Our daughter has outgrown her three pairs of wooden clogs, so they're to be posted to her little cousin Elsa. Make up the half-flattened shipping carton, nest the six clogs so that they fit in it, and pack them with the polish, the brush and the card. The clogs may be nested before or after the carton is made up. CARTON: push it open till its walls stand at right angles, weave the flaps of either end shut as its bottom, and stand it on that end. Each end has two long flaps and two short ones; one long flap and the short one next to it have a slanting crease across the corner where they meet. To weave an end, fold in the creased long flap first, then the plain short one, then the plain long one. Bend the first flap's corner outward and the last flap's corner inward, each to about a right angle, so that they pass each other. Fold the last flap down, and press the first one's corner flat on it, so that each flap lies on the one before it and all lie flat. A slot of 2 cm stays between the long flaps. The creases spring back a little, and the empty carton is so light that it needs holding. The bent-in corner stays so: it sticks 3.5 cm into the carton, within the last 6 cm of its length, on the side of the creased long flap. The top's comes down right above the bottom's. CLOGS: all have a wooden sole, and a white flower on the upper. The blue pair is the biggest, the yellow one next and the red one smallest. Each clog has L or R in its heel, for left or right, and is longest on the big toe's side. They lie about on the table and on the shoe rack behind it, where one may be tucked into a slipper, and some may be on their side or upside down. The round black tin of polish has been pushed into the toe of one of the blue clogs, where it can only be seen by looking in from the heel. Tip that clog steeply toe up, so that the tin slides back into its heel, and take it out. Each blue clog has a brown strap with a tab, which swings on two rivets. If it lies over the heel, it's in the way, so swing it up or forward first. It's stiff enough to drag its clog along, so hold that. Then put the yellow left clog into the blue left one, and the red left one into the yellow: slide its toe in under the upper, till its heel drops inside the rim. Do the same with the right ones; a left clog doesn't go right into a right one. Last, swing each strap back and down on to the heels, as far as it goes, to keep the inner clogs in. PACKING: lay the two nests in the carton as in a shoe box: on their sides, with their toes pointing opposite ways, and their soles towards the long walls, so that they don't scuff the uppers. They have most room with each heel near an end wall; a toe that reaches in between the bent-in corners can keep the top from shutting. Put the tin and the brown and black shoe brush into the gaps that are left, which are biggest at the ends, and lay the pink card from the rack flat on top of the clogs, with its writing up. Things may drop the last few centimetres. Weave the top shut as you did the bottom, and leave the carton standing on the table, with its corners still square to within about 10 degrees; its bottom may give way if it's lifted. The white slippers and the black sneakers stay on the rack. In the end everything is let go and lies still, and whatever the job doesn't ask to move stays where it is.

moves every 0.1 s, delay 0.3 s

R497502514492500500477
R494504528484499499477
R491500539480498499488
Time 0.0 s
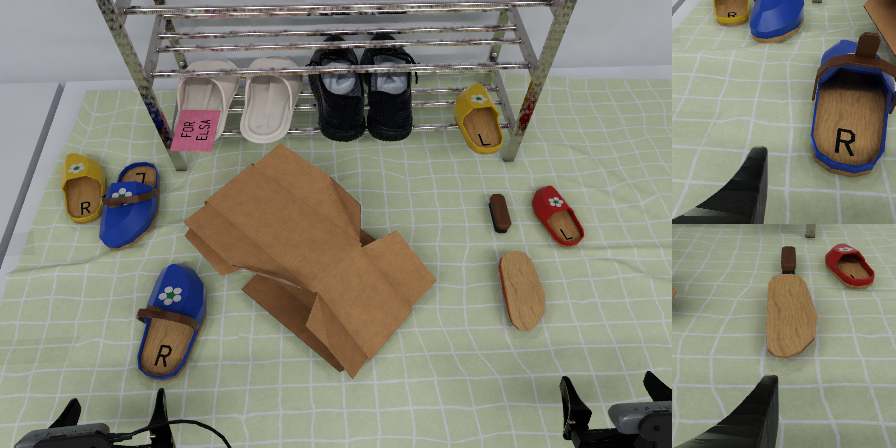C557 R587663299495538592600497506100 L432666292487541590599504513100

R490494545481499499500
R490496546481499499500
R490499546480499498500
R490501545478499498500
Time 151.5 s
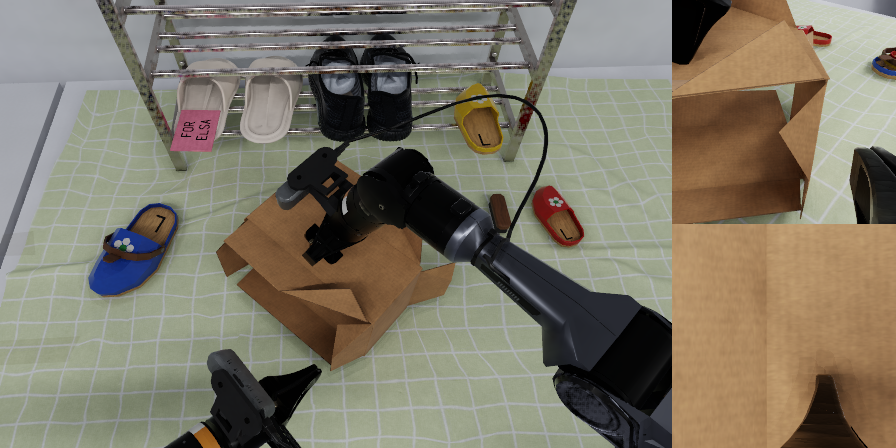C557 R498655346469591527566501575050 L496654297572529563566499425000

R513542484488500489500
R513542483488500489500
R513542483488500489500
R513542484488500489500
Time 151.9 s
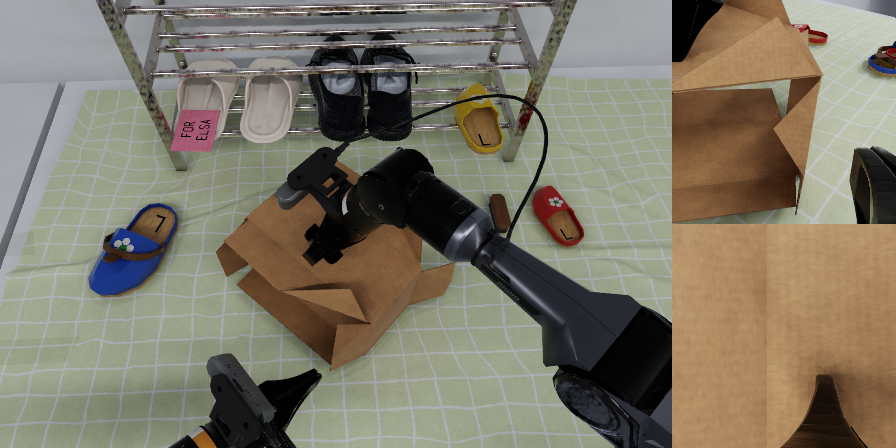C557 R498655346469591527566501575050 L496654296572529563566499425000

R513542483488500489500
R513542483488500489500 L491495512501495500500
R513542483488500489500 L482489523502490499500
R513542484488500490500 L481488524502489498500
R513542484488500489500 L481484527502488497500
R513542483488500489500 L479481531503487497500
R514542484488500489500 L481483528502488497500
R513542484488500489500 L480482528503488497500
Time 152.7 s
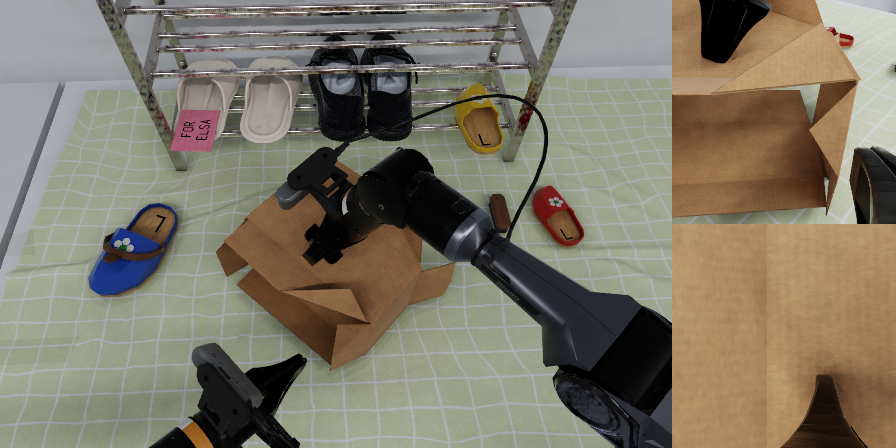C557 R498655346469591527566501575050 L490653302566529569572501431000

R513542484488500489500 L477482530503486497500
R513542484488500489500 L480483527502488497500
R513542483488500489500 L482485532502488498500
R513542483488500489500 L484487537501487499500
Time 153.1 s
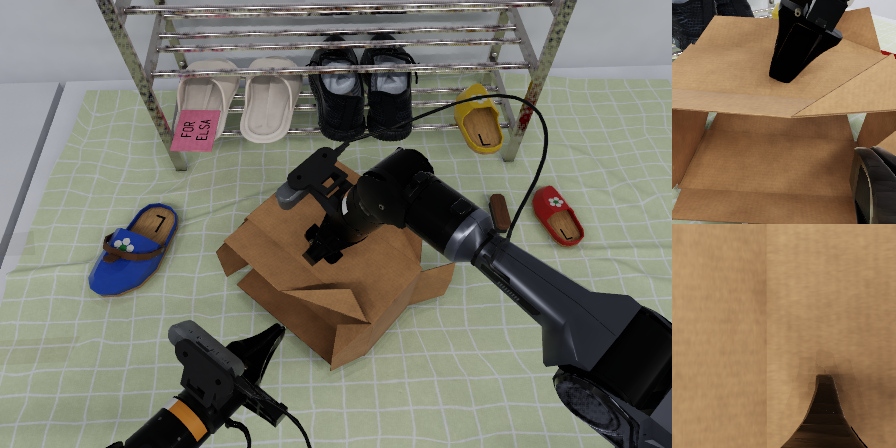C557 R498655346469591527566501575050 L483648310556525579581501442000

R513542484488500489500 L488489530501490499500
R513542483488500489500 L500496532500494500500
R513542483488500489500 L512503535498498500500
R513542483488500489500 L515502533
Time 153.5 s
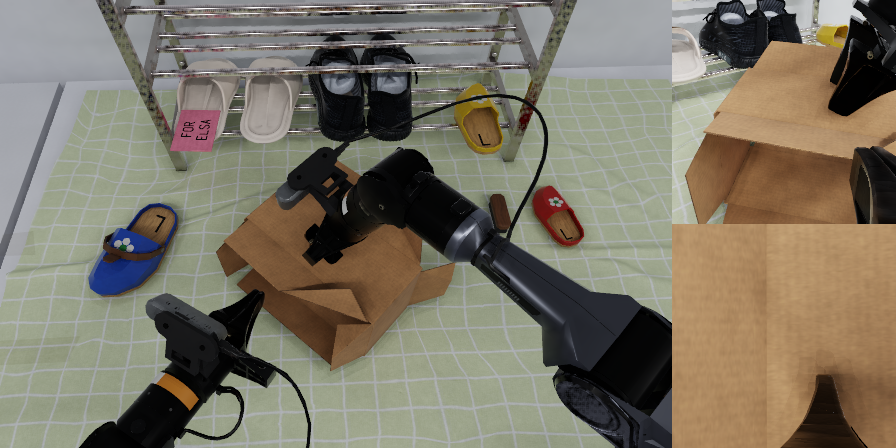C557 R498655346469591527566501575050 L477643319546522586588501453000

R513542483488500489500 L508515523496499501500
R513542483488500489500 L502527514494498503500
R513542484488500489500 L499526509494498503500
R513542483488500489500 L501531509492499504500
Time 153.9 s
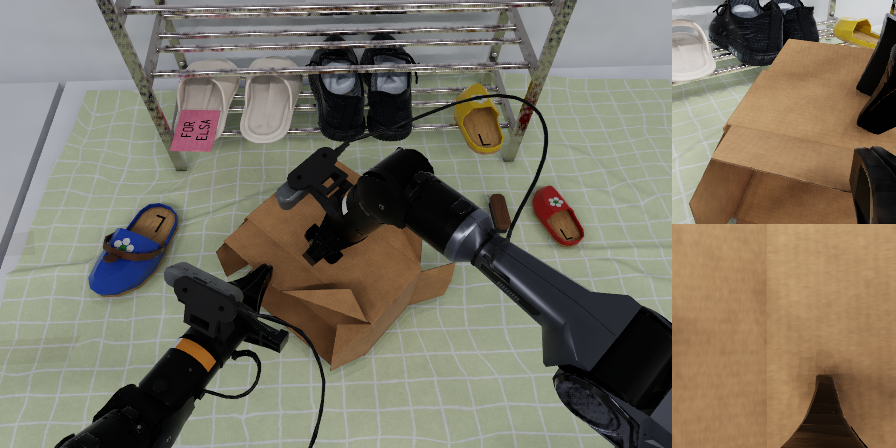C557 R498655346469591527566501575050 L480646329543526586589500455000

R513542483488500489500 L503537510490499505500
R513542484488500489500 L503534509491499504500
R513542483488500489500 L510528516493500504500
R513542483488500489500 L517526524494501503500
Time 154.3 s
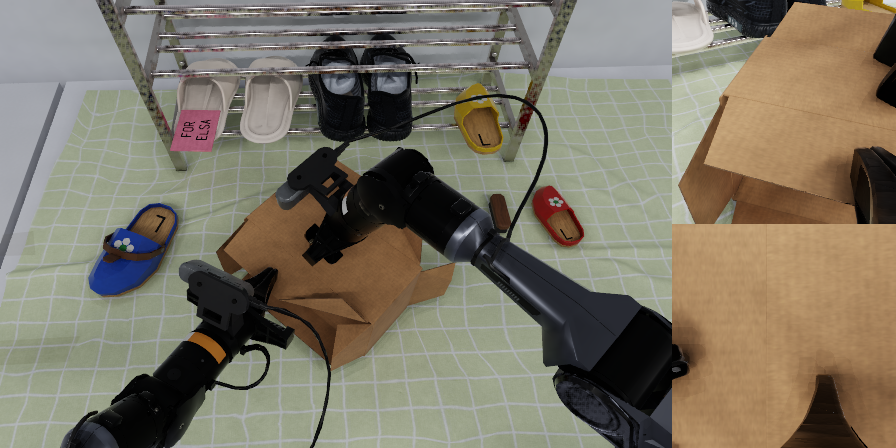C557 R498655346469591527566501575050 L480656331541536584590500456000

R513542483488500489500 L517521523495501502500
R513542484488500489500 L512513515
R513542484488500489500 L507507507
R513542483488500489500 L493505494499499500500
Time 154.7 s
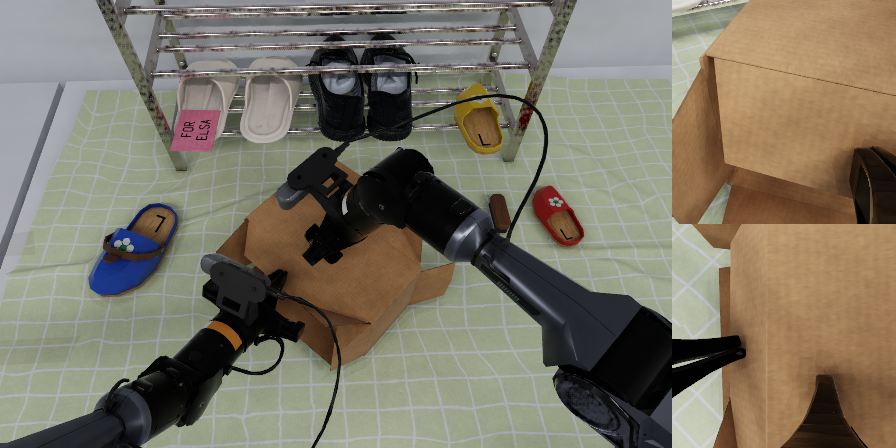C557 R498655346469591527566501575050 L483664336540543581590500456000

R513542483488500489500 L481503484499497500500
R513542483488500490500 L479503482500496500500
R513542484488500489500 L474500480500495500500
R513542484488500489500 L471498479501494500500
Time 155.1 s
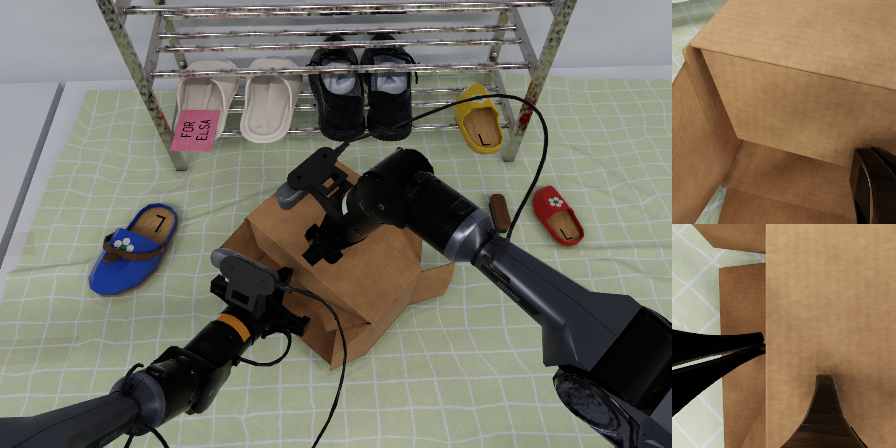C557 R498655346469591527566501575050 L483667337539546580590500456000

R514542484488500489500 L473497482501495499500
R513542483488500489500 L469500495500492500500
R513542484488500489500 L464502508500489500500
R513542484488500489500 L473501510500491500500
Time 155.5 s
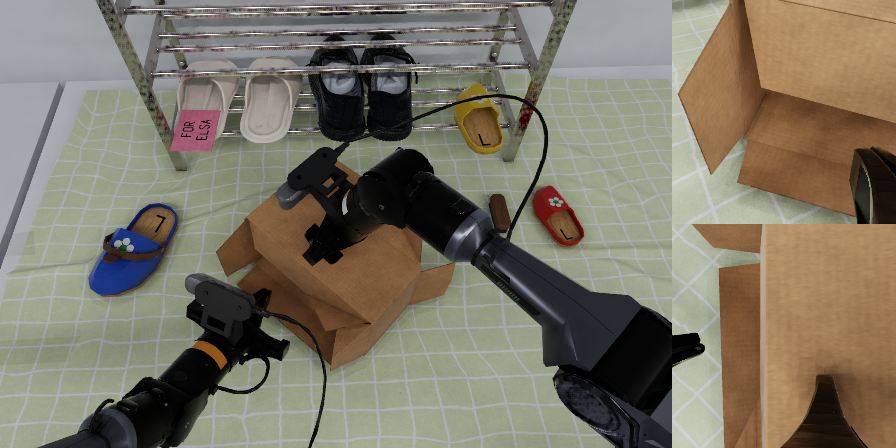C557 R498655346469591527566501575050 L475667329535547581592500460000

R513542483488500489500 L473503515499490500500
R513542483488500489500 L471504521499489500500
R513542484488500489500 L474504522499490500500
R513542483488500489500 L473504525499490500500
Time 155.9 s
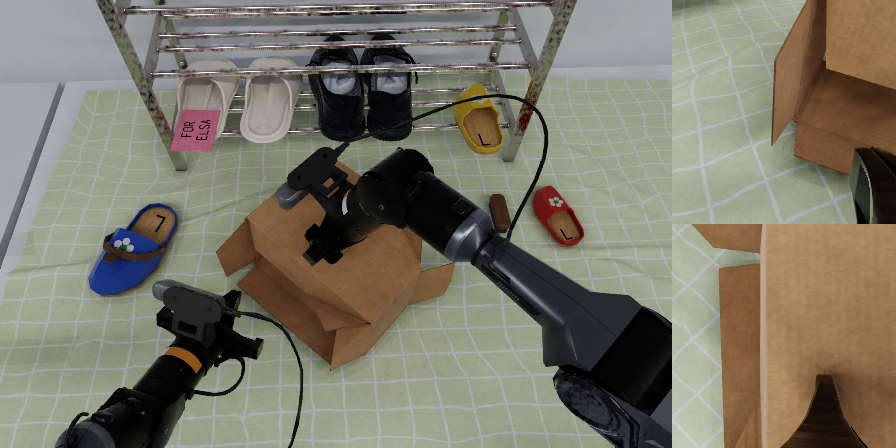C557 R498655346469591527566501575050 L465668329526547584595501469000

R513542483488500489500 L470504528498489500500
R513542483488500489500 L474503525499490499500
R513542483488500489500 L490503530500494499500
R513542483488500489500 L505503535500498499500
